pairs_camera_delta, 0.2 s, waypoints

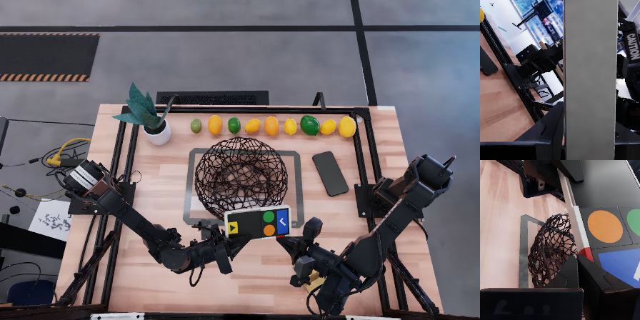R 108 211 786, -80 -30 52, 16 -94 -29, 0. L 18 201 772, 94 -32 13, 18 13 -98, 13. Camera 1038, 0 -41 -91

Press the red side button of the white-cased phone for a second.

R: position x=+0 y=+0 z=+0 rotation rx=-0.1 ry=+0.0 rz=+0.0 | L: position x=+0 y=+3 z=+0 rotation rx=+0.4 ry=+0.1 rz=+0.7 grip=-13
